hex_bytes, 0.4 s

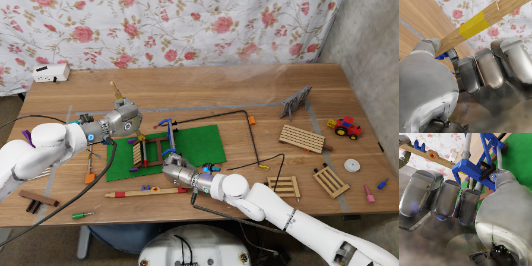R -91 836 468, -20 25 95, 98 10 18, 12, tips -39 -155 236, -39 -174 237, -19 -147 138, 2 -149 134, 22 -157 126. L -238 683 550, -26 34 90, 94 -14 33, 13, tips -67 158 223, -68 180 224, -35 155 127, -17 158 124, 2 165 116. Camera 896, 0 83 56, 100 0 0

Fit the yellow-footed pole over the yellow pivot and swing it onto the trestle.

800800800800800800FFF80080080080080080080080080080080080080080080081A8F47FF6CC839A69FFF800800800800800800800800800800800800800800800
